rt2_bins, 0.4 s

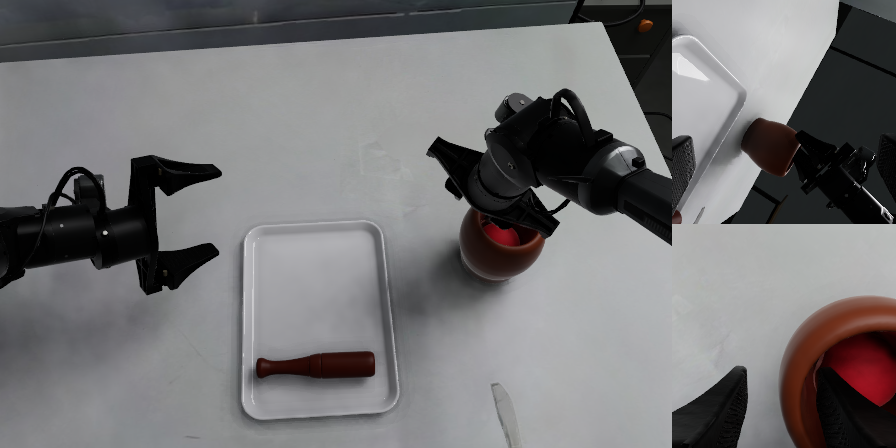R 363 -206 104, 29 -6 -96, -70 -70 -17, 37. L 373 124 140, 37 -84 -39, 48 -18 86, 99. Camera 17 23 745, 47 -7 -88, -14 -99 0

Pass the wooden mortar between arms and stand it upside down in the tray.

0 128 128 128 128 128 128 158 128 128 128 128 128 128 0
